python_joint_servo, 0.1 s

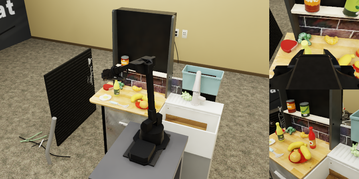R joints 70 8 23 -67 51 104, 234 299 139, 82 13 -55, 16 -99 -1, 34. Camera -847 -311 776, 79 37 -49, 42 -91 0
arm.servo_j([1.226, 0.141, 0.396, -1.177, 0.885, 1.820])
arm.gripper.move(0.034)

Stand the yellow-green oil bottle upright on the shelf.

arm.servo_j([1.265, 0.202, 0.335, -1.207, 0.903, 1.843])
arm.gripper.move(0.035)
